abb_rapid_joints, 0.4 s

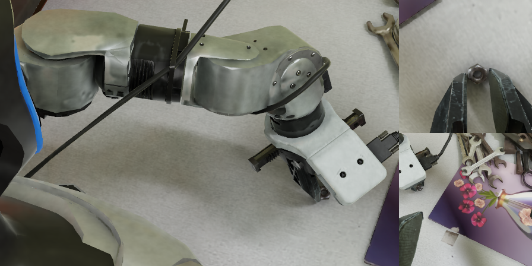R joints 28 -39 -70 -47 35 67 68, 164 -273 193, 74 34 -58, 41 -91 -2, 82. L joints -81 3 -86 29 -14 35 -61, 241 -99 13, -13 -21 -97, -85 53 0, 14. Camera -64 -220 701, 40 33 -85, 38 -91 -17
T_ROB_R: MoveAbsJ [27.7,-38.9,-70.2,-47.3,34.5,67.4,68.4], vmax, fine, tool0;
T_ROB_R: g_MoveTo 82.2;
T_ROB_L: MoveAbsJ [-80.7,3.4,-85.8,29.4,-14.1,34.5,-61.1], vmax, fine, tool0;
T_ROB_L: g_MoveTo 14.0;

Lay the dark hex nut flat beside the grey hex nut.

T_ROB_L: MoveAbsJ [-82.3,4.2,-85.0,26.8,-14.8,36.7,-61.9], vmax, fine, tool0;
T_ROB_L: g_MoveTo 27.2;
